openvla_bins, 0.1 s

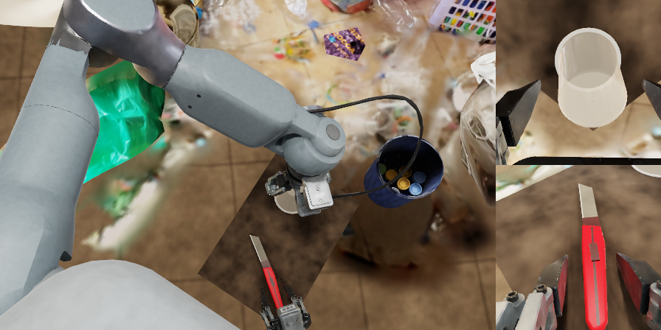R 55 267 1001, -28 -57 77, 94 -32 10, 45. L 104 55 1001, 0 30 96, -98 20 -6, 88. Camera 1187, 0 -29 -96

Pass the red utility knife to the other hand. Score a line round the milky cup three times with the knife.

128 129 128 127 128 129 113 128 129 131 129 129 128 195
